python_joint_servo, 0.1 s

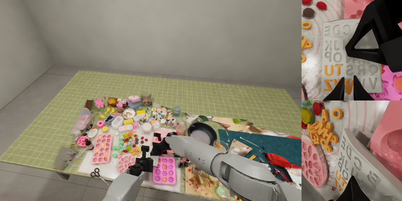R joints -45 -10 81 35 -92 -44 11, 604 50 37, 0 59 -81, 17 -80 -58, 0. L joints 4 17 -34 -76 37 26 -11, 554 68 53, 62 -28 -74, -23 -96 17, 12. Torso joints -83. Base. Camera 155 59 953, 72 -1 -70, -1 -100 0
right.servo_j([-0.783, -0.178, 1.417, 0.603, -1.608, -0.760, 0.192])
right.gripper.move(0.000)
left.servo_j([0.074, 0.304, -0.591, -1.329, 0.639, 0.454, -0.196])
left.gripper.move(0.012)
torso.move(-0.083)
base.move(0.000, 0.000, 0.000)

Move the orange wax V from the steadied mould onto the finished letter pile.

left.servo_j([0.099, 0.321, -0.586, -1.307, 0.638, 0.463, -0.190])
left.gripper.move(0.009)
